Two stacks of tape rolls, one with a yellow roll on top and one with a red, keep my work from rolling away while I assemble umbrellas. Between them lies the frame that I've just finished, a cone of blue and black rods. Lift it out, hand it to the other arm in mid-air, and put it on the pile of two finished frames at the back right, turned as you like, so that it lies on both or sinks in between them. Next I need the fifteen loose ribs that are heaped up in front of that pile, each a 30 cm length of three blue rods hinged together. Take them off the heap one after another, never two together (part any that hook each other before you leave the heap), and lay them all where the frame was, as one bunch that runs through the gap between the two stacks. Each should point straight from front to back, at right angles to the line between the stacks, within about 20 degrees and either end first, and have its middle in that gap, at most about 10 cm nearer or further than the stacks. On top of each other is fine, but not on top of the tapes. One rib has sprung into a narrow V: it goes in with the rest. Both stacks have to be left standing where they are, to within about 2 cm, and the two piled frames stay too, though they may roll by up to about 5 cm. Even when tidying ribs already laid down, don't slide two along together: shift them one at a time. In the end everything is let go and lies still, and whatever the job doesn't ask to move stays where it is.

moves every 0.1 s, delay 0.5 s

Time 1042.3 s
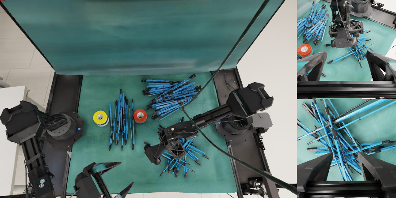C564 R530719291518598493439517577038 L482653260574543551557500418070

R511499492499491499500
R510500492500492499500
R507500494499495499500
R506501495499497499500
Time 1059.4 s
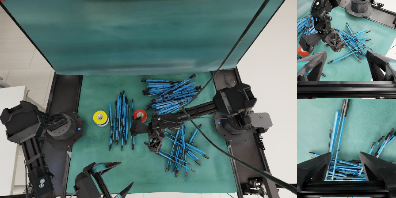C564 R513725298508598484530513594044 L482653260574543551557500418070

R508505491499505500500
R508505491498505500500
R508505491498505499500
R506505493499503499500
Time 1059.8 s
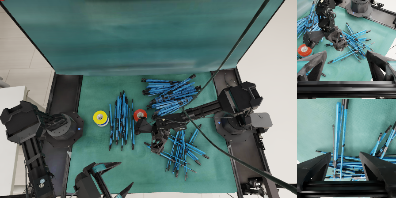C564 R516725295506598481540515590044 L482653260574543551557500418070

R504506495
R503506496
R502505497
R501506497
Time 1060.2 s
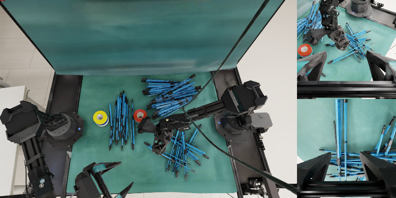C564 R518725293503598478547518586044 L482653260574543551557500418070

R502506496
R501505498
R501505499
R501505500
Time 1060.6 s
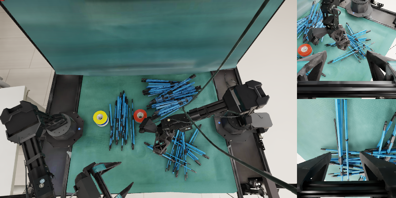C564 R519725293502597478549518586044 L482653260574543551557500418070

R501504500
R500502500
hold
hold
hold
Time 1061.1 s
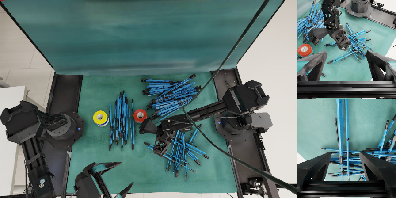C564 R519725292503598478548518586044 L482653260574543551557500418070

hold
R500514495
R500525491499499501500
R501529489
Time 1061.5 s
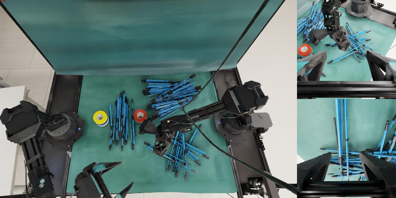C564 R519726292504598478548517586044 L482653260574543551557500418070

R501518493
R501516495
R500515497
R501516498
R501513497
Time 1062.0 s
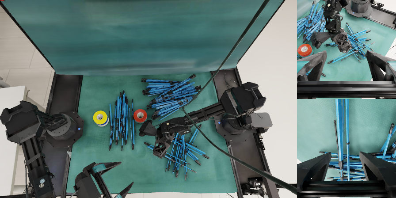C564 R519733290503597478547518586044 L482653260574543551557500418070

R501511497
R501510498
R501509499
R501508499
